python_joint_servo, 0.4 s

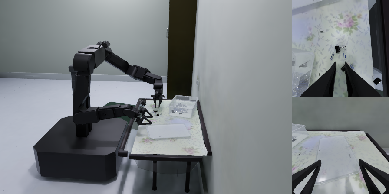R joints 5 5 -1 -106 -4 0 32, 438 -217 105, 93 1 -37, 2 -100 1, 99. L joints 48 -30 -59 67 37 -62 -45, 456 129 57, 1 -44 -90, -100 4 -3, 23. Camera 598 -1754 828, -12 93 -34, 99 12 0
right.servo_j([0.093, 0.080, -0.012, -1.847, -0.069, -0.003, 0.565])
right.gripper.move(0.099)
left.servo_j([0.843, -0.515, -1.023, 1.170, 0.644, -1.087, -0.780])
left.gripper.move(0.023)

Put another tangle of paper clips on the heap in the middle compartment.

right.servo_j([0.097, 0.080, -0.013, -1.841, -0.071, -0.003, 0.554])
left.servo_j([0.812, -0.488, -1.035, 1.164, 0.622, -1.083, -0.762])
